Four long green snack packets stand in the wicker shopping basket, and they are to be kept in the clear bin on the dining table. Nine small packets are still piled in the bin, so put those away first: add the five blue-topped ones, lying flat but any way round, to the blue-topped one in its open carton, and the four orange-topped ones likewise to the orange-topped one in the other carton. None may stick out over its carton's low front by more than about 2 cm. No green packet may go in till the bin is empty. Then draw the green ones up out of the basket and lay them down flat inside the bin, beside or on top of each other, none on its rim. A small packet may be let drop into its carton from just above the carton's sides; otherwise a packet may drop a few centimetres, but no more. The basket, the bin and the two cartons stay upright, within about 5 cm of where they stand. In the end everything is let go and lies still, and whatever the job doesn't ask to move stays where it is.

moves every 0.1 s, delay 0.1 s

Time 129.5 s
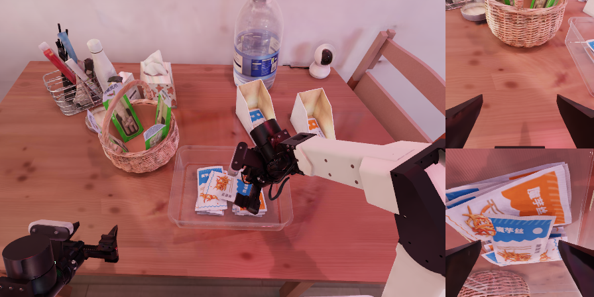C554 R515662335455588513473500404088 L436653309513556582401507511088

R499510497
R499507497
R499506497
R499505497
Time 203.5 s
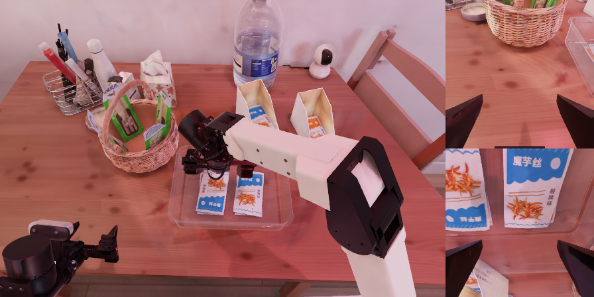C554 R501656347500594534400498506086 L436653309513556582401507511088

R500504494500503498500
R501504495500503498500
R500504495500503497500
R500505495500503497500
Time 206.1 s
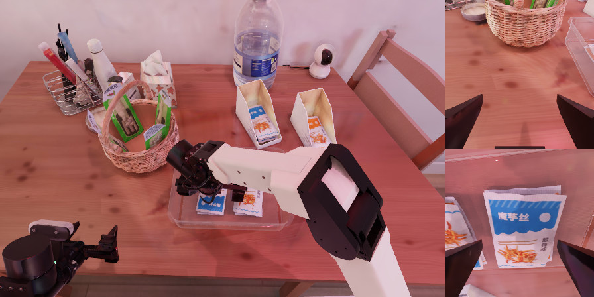C554 R498669339505594533401501512086 L436653309513556582401507511088

R499504501
R499503501
R500502501500500500464
R500502501500500500464
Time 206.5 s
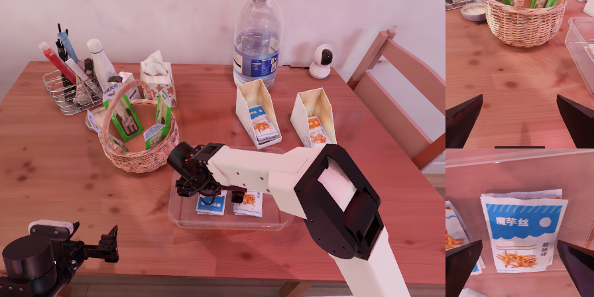C554 R498671339505594533401501512079 L436653309513556582401507511088

R500501501500500500478
R500501500500500500482
R500492500500500500482
R500483501500500500483
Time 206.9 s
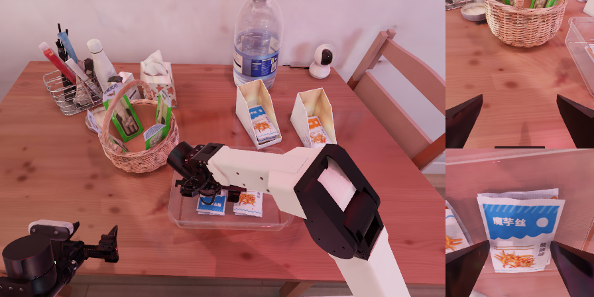C554 R498670339505594533401501512069 L436653309513556582401507511088

R503468503
R505458504
R508455505
R509457504
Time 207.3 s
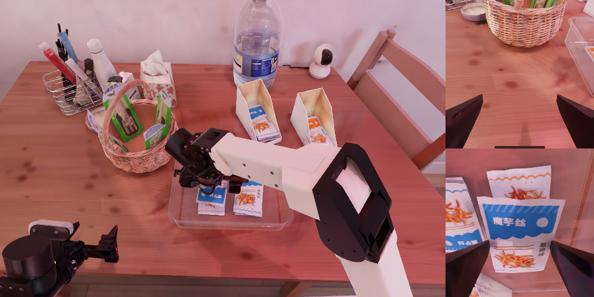C554 R498658341504594534401500513069 L436653309513556582401507511088

R507475502
R504492500
R502501499
hold
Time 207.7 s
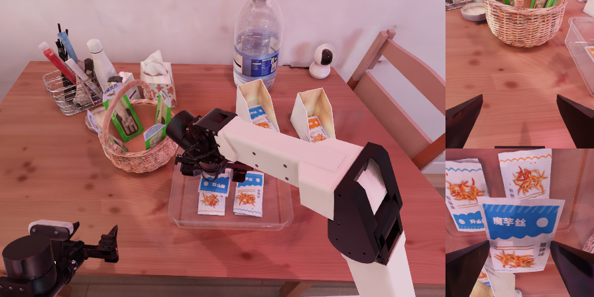C554 R500649342505594534401500513068 L436653309513556582401507511088

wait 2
R508498512501496500490
R516495523502493500490
R519492531503491501490
R519491533503490501490
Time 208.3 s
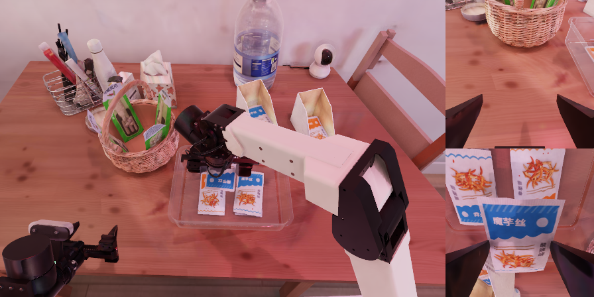C554 R505649346504594534400501508068 L436653309513556582401507511088

R517492531503489501490
R515492530503489502490
R516491531504489502490
R516492532504489501490
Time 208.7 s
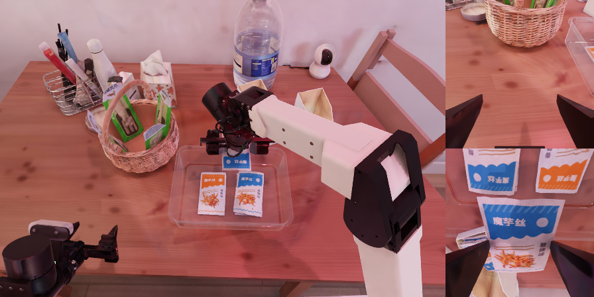C554 R513647358499593537400501497068 L436653309513556582401507511088

R515491532504489501490
R514491533504489502490
R515493532503490502490
R514493533503490502490
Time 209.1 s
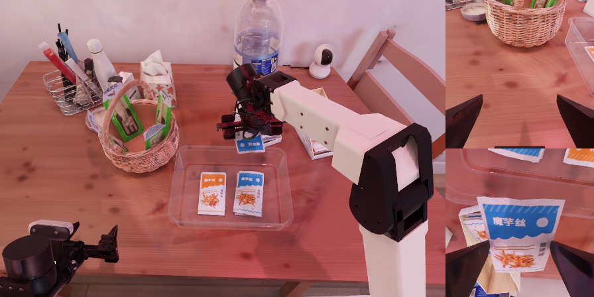C554 R521644370494591540401500486068 L436653309513556582401507511088

R513494532504489501490
R512494530503489501490
R510494529503490502490
R510496527503491502490
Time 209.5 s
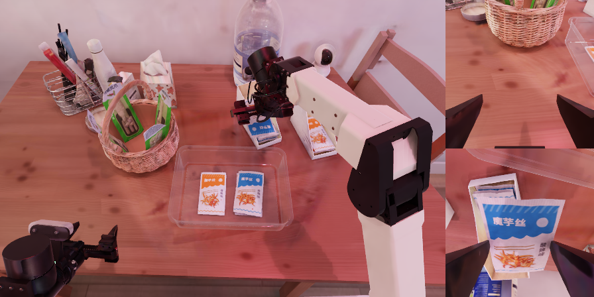C554 R527642382489590543403500475068 L436653309513556582401507511088

R508497524502492501490
R506497522502492501490
R503499518501493501490
R502500517501494501490
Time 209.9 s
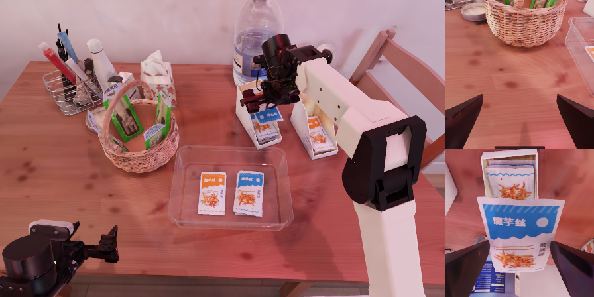C554 R532641391485588544406500467068 L436653309513556582401507511088

R499501514501495501490
R497501512501495502490
R496505508501496502490
R496510505
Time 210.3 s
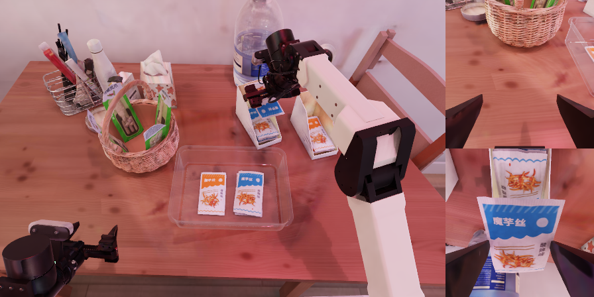C554 R533641396483588544407501462068 L436653309513556582401507511088

R496514504
R496516503
R496514503
R495509504
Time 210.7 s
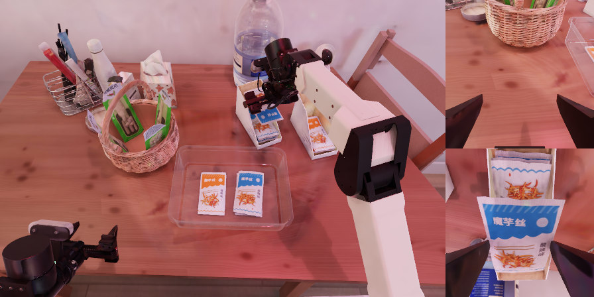C554 R533648396483589543408501462068 L436653309513556582401507511088

R495502504502499502514
R496498503502499502512
R496497502501499502508
R496497502
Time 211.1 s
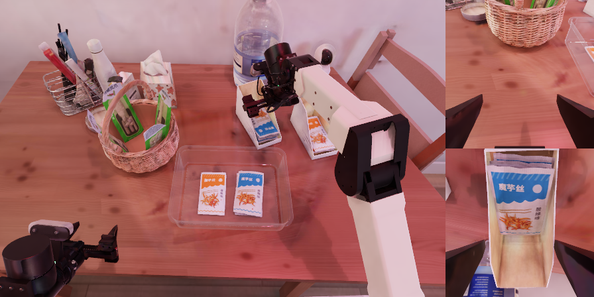C554 R533650396483588543408501462079 L436653309513556582401507511088

R498491497
R500487492
R503475486
R505466482
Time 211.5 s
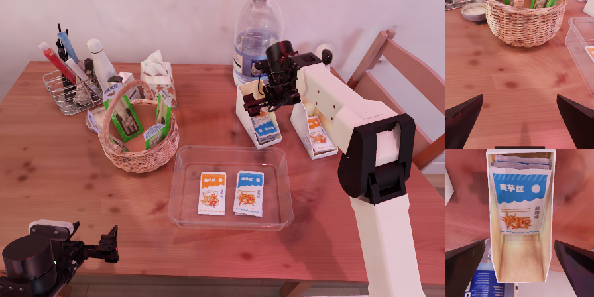C554 R533647394482588544408501462079 L436653309513556582401507511088

R503477488
R499491495
R498502499
R497502500
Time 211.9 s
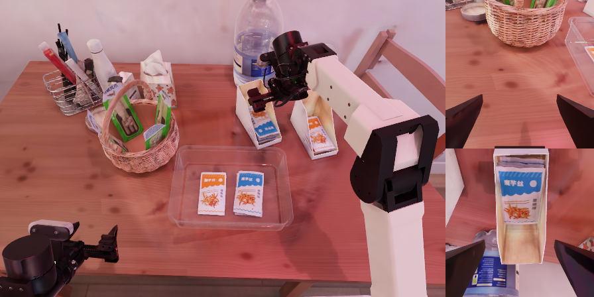C554 R535639390482588544408501462079 L436653309513556582401507511088

R497501500
R497501501
R497501501
R497501501
R497500501
R497500501
R497500501
R497501501
R497500501
R498500501
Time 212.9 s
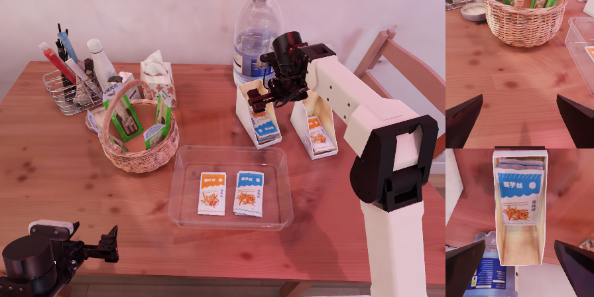C554 R535639390482588544408500461079 L436653309513556582401507511088

R498500501
R498500501
R498500501
R498500501
R498500501
R498500501
R498500501
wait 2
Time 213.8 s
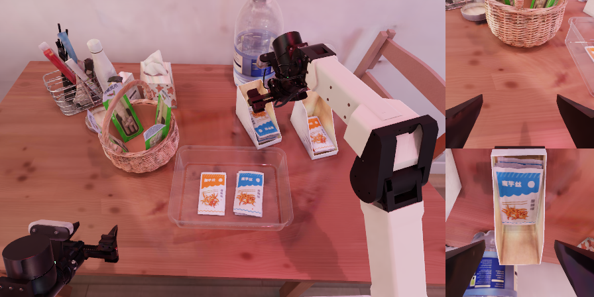C554 R534639390481588544408499461079 L436653309513556582401507511088

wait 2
R497505488500506500500
R494509475500511500500
R491506471501514500500
R491503473502516500500
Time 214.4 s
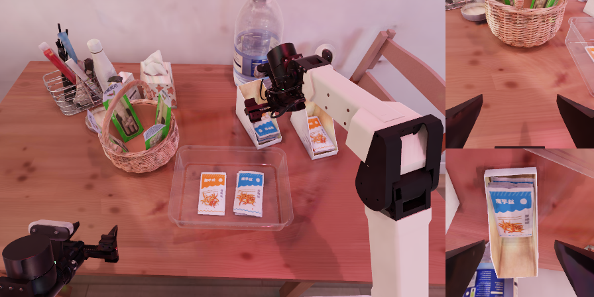C554 R533643383484589543406499467079 L436653309513556582401507511088

R494506474501517500506
R494507472501517500506
R495507472501517500505
R495506472501517500500
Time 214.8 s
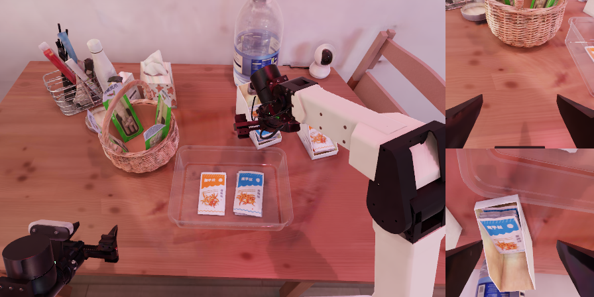C554 R529647371493589545401500484085 L436653309513556582401507511088

R495507472501517500500
R495507472501517500500
R495507473501515500500
R496507473502514500500
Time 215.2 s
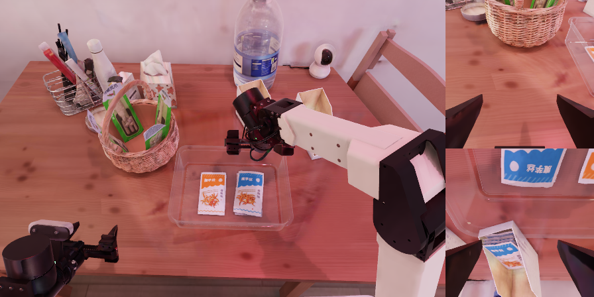C554 R526651360502590544400501502086 L436653309513556582401507511088

R497507474502510500500
R497505478502506500500
R499502487502503499500
R499501489502502499500
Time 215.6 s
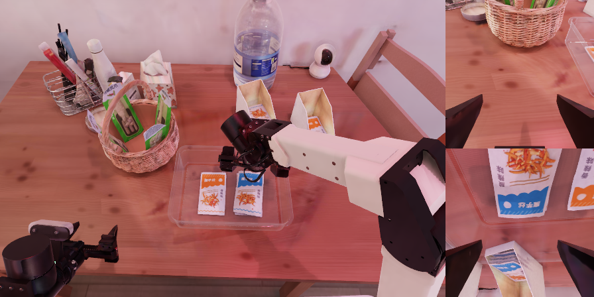C554 R523655350505590544401501511086 L436653309513556582401507511088

R500502489502502499500
R500501490
R501500494502502499500
R501499496502502499500
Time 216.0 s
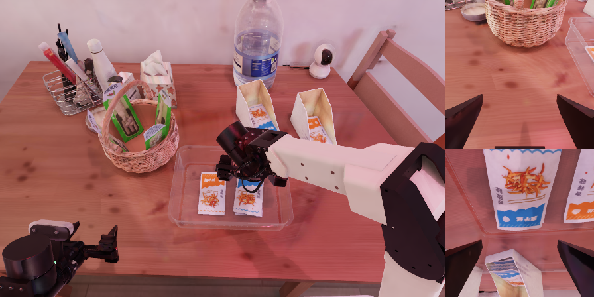C554 R522657345506590543401501511086 L436653309513556582401507511088

R501500496
R501501496
R501501496
R501500496
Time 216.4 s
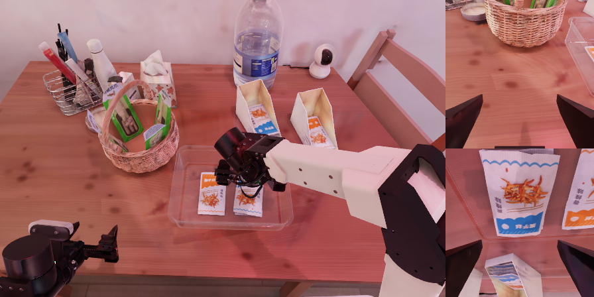C554 R522659343506590543401501511086 L436653309513556582401507511088

R502499498
R503497500
R503496501503501499500
R503496501
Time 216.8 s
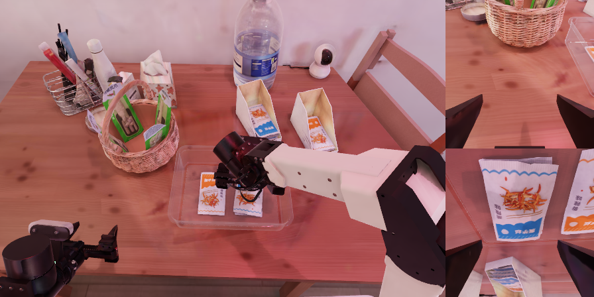C554 R521660342506590544401501512086 L436653309513556582401507511088

R503496502
R503496502
R503496502
R503496502
R503496502
R503496502
R503496502
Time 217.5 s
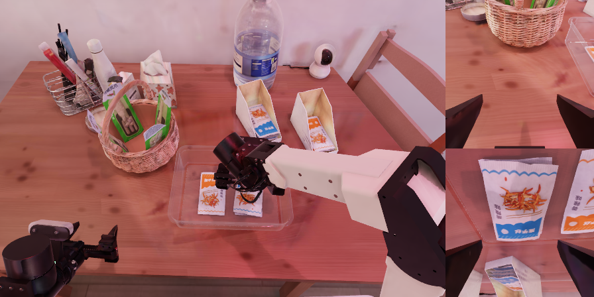C554 R521660342506589545401501511086 L436653309513556582401507511088

R502497501
R501498500
hold
hold
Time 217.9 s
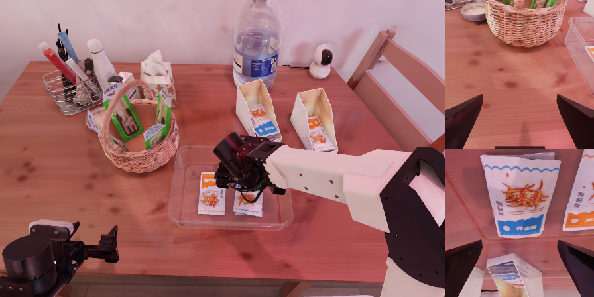C554 R522659342507589546401501512086 L436653309513556582401507511088

hold
R500508495
R500516490
R500520491
R499520495
R499519499
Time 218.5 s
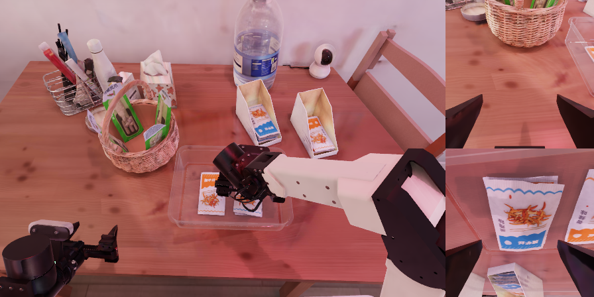C554 R522664339507589545401502512086 L436653309513556582401507511088

R499517500
R500512501
R500508501
R500504501
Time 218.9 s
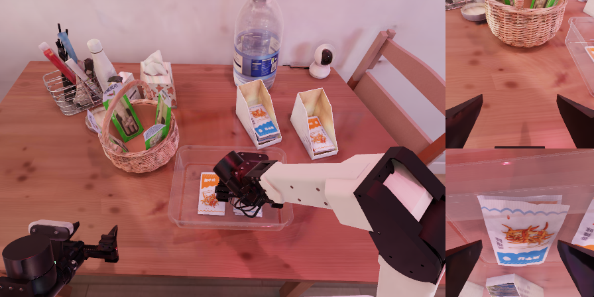C554 R522670338507589546401501512086 L436653309513556582401507511088

R500503500
R501503500499501500464
R501503500499501500464
R501502500500500500478
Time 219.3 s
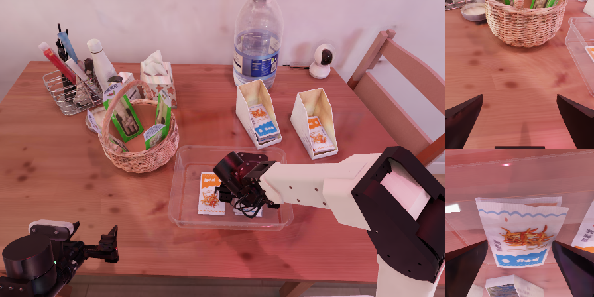C554 R522670338507589546401501513071 L436653309513556582401507511088

R501502500500500500482
R501493500500500500482
R501483500499500500482
R502468503
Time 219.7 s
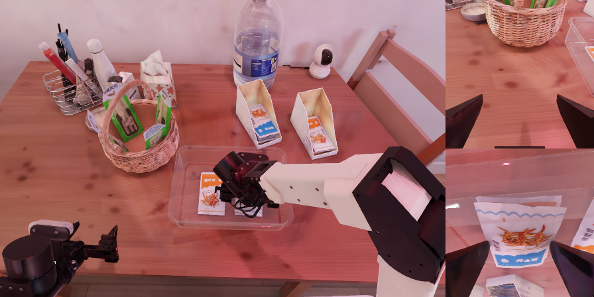C554 R522669338507589546401501513069 L436653309513556582401507511088

R505460505
R507459505
R507461504
R504478501
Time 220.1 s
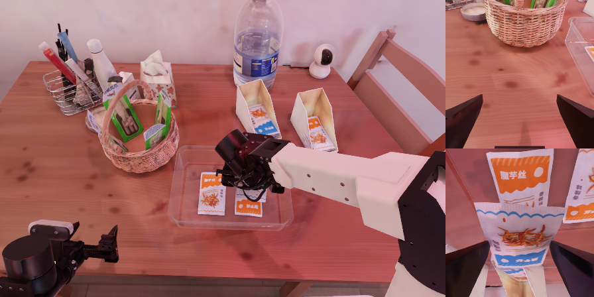C554 R523653341507588547401500514069 L436653309513556582401507511088

R502494499
R501503498
R500502499
hold
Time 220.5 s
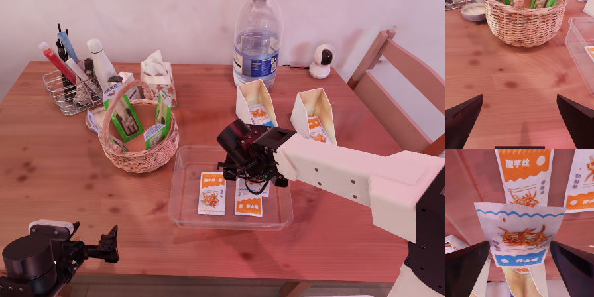C554 R524649341507589546401501514069 L436653309513556582401507511088

hold
hold
hold
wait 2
R503498514500496500490
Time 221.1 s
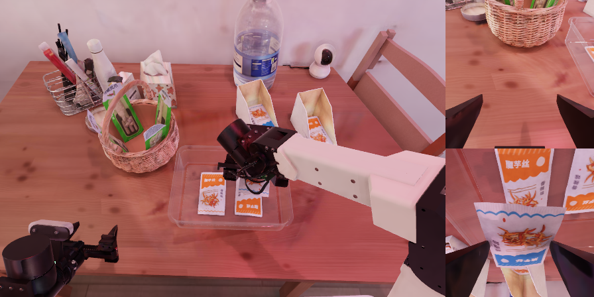C554 R524649341507589545401501513069 L436653309513556582401507511088

R506494528501492500490
R506490538502490501490
R505489539502488501490
R503491537501487500490
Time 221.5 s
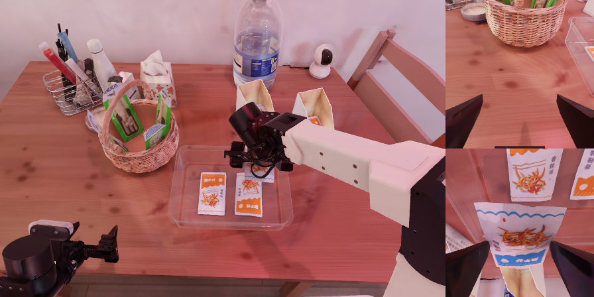C554 R527648351503589546400501505069 L436653309513556582401507511088

R504491537501488500490
R504492537501488500490
R505492537501488500490
R504492536501487500490
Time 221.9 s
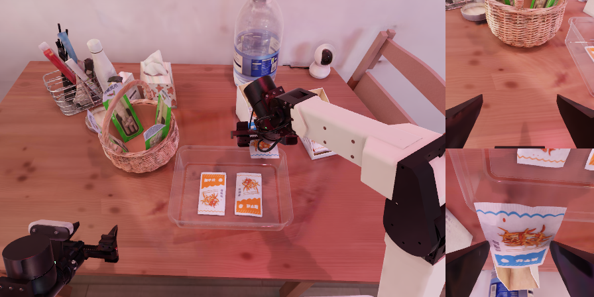C554 R529645366496588547400500491069 L436653309513556582401507511088

R504492536501487500490
R503493535500488500490
R502494534500489500490
R501496531500489501490
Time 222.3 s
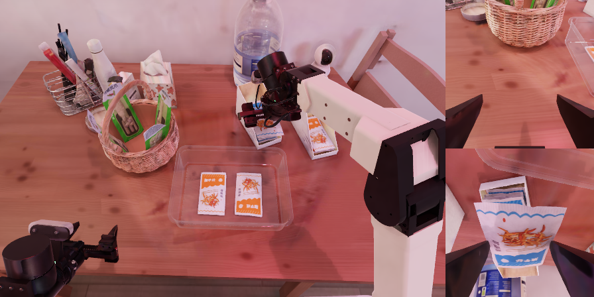C554 R532641382489588547403501476068 L436653309513556582401507511088

R501497528500489501490
R500498525500491500490
R498499523500492500490
R496501517499493501490
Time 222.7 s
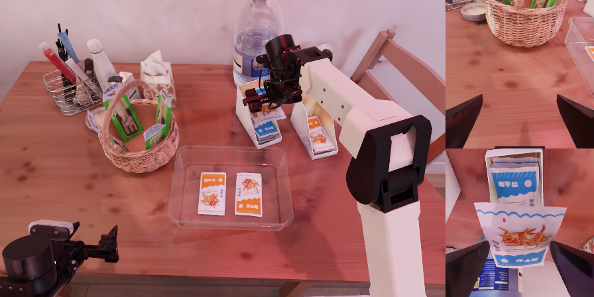C554 R533640392485587546406501467068 L436653309513556582401507511088

R496502514499494501490
R496507508499496501490
R497512503
R497515501
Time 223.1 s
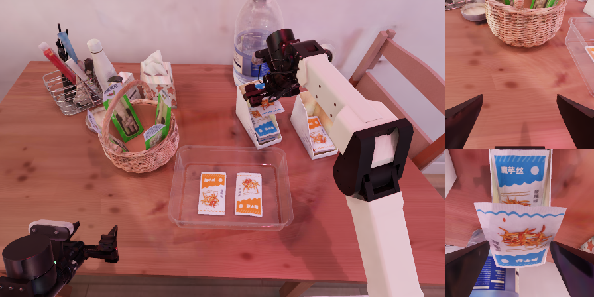C554 R532642396482588544407500462068 L436653309513556582401507511088

R497516502
R496512503
R496508504503499501490
R496503503503499501514
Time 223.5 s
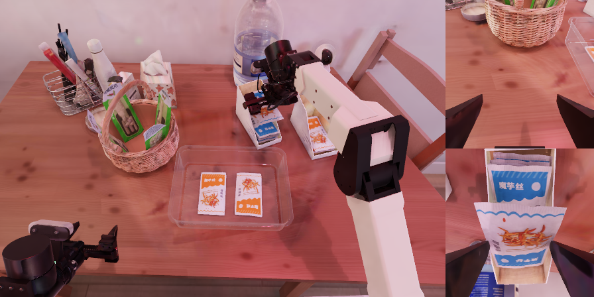C554 R533649396482589542408500462068 L436653309513556582401507511088

R496499503502499501512
R496496503502500501508
R497497502
R499493497
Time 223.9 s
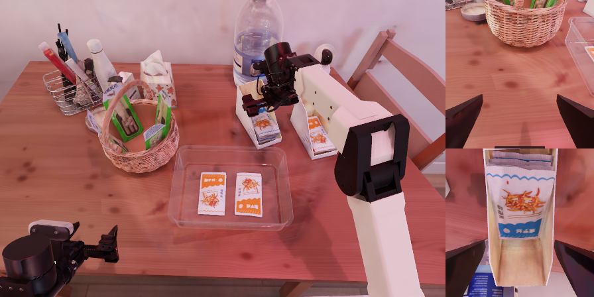C554 R532650396482588544408500461079 L436653309513556582401507511088

R501486492
R504474487
R506466483
R504477488
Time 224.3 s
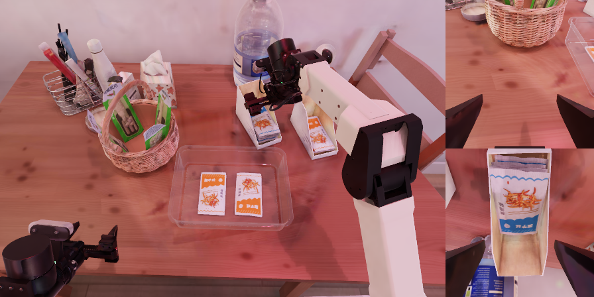C554 R534643392482588544408500461079 L436653309513556582401507511088

R501492495
R500503499
R499503500
R499502500
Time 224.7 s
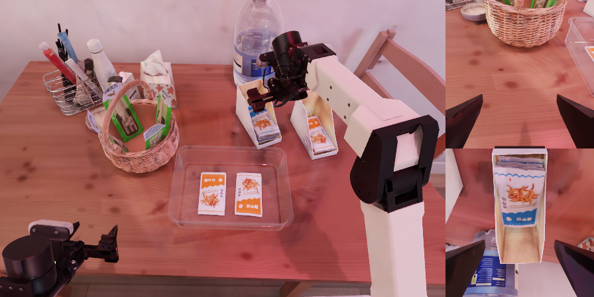C554 R535639390482588545408500462079 L436653309513556582401507511088

R499502500
hold
R498500501
R498500501
R498500501
R498500502
R498500501
hold
R498500501
R499500501
R499500501
R498500501
R498499502
R499499502
R498499501
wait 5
R496505489499502501500
R493510477497505500500
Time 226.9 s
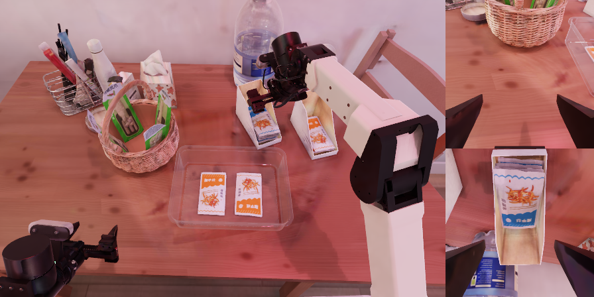C554 R534640389482588544408500462079 L436653309513556582401507511088

R491510471496508500500
R491509472497509500500
R494510472497510499506
R494511472497510499506
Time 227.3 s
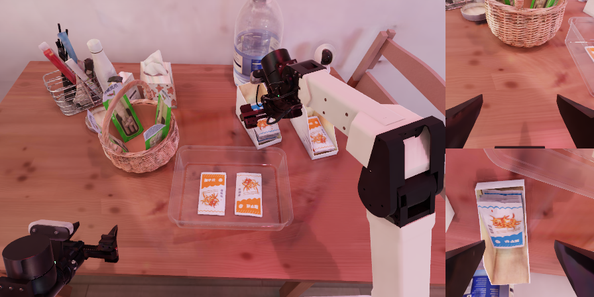C554 R531645378485590540405499469080 L436653309513556582401507511088

R494511471496510500505
R494510471496510500500
R495511471497510499500
R494511471497510499500
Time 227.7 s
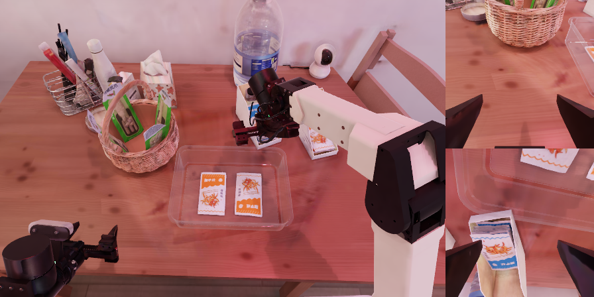C554 R528649366491593536402498479086 L436653309513556582401507511088

R494511471497510499500
R494511472497510499500
R495511472497510499500
R496511475497510499500
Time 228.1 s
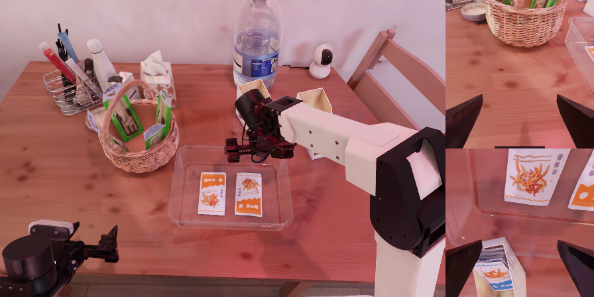C554 R524654355496595532401499489086 L436653309513556582401507511088

R499506484498507499500
R500505487499506499500
R500505487499506499500
R499506487498505499500
